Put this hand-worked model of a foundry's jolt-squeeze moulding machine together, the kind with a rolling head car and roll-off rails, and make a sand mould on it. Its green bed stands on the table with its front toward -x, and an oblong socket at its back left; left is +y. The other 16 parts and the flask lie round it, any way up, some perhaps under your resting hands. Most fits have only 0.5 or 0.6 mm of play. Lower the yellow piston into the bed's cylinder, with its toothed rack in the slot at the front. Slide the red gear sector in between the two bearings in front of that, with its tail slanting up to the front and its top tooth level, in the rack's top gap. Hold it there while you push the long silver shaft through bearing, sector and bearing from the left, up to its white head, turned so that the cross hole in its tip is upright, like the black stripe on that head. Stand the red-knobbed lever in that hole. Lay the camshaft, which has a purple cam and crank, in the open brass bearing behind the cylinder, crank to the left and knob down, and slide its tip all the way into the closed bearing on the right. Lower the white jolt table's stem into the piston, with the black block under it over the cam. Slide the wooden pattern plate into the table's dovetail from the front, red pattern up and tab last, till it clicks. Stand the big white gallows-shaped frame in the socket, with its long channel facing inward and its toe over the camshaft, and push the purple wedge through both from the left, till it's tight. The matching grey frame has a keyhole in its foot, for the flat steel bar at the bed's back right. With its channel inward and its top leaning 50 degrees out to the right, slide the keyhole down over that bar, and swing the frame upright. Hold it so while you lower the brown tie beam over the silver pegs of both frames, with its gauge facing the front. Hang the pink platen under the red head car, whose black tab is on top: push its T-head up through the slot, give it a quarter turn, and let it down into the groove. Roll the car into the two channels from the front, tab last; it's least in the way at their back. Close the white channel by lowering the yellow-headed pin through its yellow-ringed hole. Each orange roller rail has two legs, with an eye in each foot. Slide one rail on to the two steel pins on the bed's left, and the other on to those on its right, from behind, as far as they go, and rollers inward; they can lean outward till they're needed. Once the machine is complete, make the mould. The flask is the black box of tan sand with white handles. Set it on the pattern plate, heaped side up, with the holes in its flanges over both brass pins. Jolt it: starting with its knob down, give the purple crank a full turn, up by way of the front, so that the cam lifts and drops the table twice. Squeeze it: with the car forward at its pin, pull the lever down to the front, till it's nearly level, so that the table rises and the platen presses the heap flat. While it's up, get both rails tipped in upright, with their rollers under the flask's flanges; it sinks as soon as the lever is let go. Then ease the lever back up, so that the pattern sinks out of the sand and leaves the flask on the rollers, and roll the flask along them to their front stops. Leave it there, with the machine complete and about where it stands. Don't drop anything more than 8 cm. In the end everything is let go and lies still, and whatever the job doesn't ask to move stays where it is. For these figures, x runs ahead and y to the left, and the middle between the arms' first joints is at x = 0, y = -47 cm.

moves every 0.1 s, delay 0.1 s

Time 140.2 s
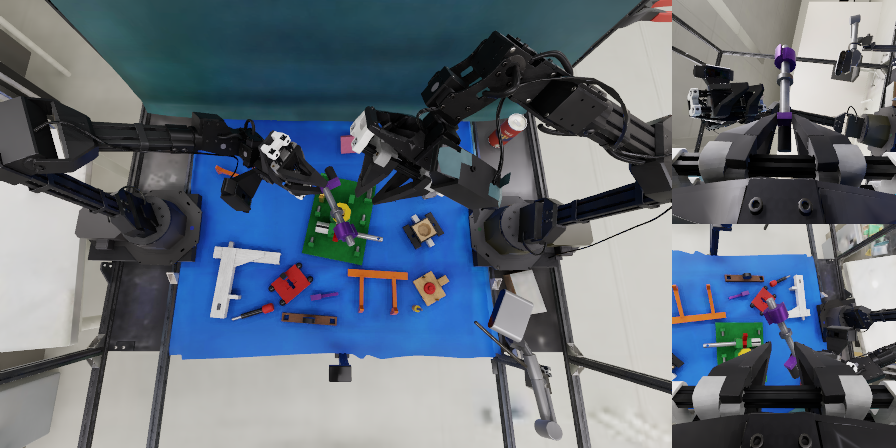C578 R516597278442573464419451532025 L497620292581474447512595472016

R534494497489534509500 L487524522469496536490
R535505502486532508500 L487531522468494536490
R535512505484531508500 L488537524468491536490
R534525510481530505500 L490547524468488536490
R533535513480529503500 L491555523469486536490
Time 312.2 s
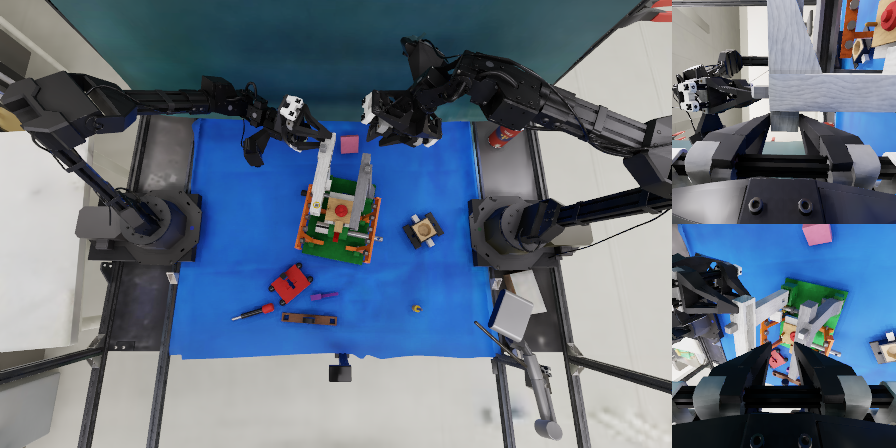C578 R522632320456590501590544494025 L500644326590500457500600500030

L500505500
L500504499
L500504500
L500504500
L500504500
L500504500
L500505500
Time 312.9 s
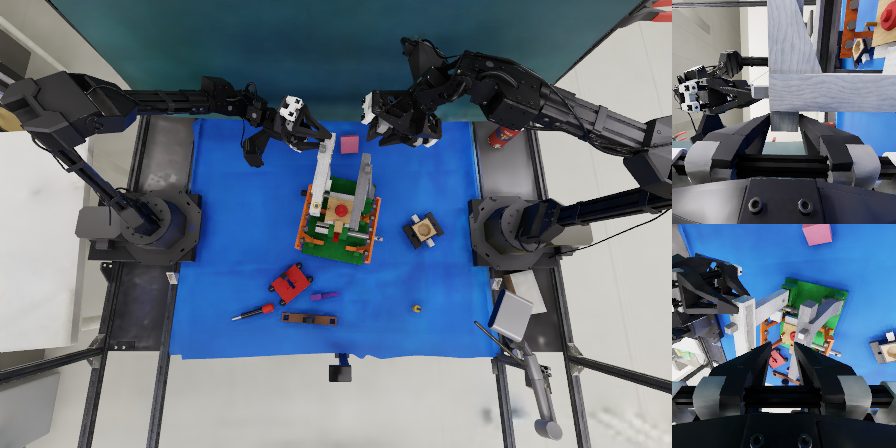C578 R522632320456590501590544494025 L500644326590500457501600500030

L500504500
L500504500
L500502500
hold
hold
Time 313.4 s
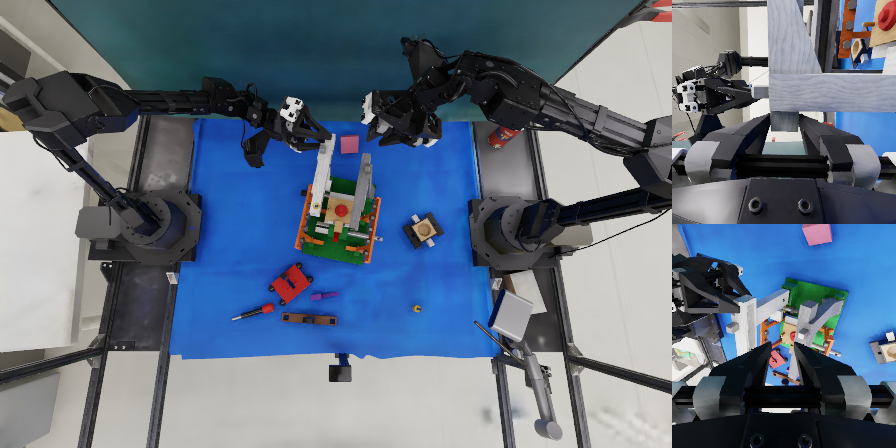C578 R522632320456590501590544494025 L500645326590500457500600500030

hold
L500501500
L500502500
L499503499
L499502500
L499502500
hold
L500502501
